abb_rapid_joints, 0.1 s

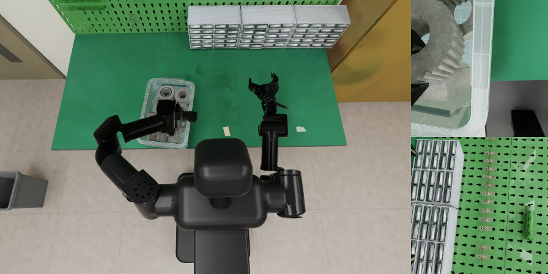R joints -5 -4 -5 -103 -1 17 12, 622 -257 305, 99 12 0, 12 -99 7, 106. L joints -68 47 -96 -109 -4 60 -79, 386 219 120, -21 9 -97, -98 6 21, 36. Camera -34 40 1261, 32 0 -95, -3 -100 -1
T_ROB_R: MoveAbsJ [-4.8,-4.4,-4.8,-103.5,-0.7,17.5,12.0], vmax, fine, tool0;
T_ROB_R: g_MoveTo 106.2;
T_ROB_L: MoveAbsJ [-67.7,46.6,-96.1,-108.7,-3.8,59.8,-79.0], vmax, fine, tool0;
T_ROB_L: g_MoveTo 36.5;

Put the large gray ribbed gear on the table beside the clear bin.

T_ROB_R: MoveAbsJ [-4.6,-4.9,-4.8,-104.3,-0.7,19.0,12.6], vmax, fine, tool0;
T_ROB_R: g_MoveTo 66.7;
T_ROB_L: MoveAbsJ [-69.1,47.3,-96.2,-109.9,-3.9,60.2,-80.3], vmax, fine, tool0;
T_ROB_L: g_MoveTo 15.5;
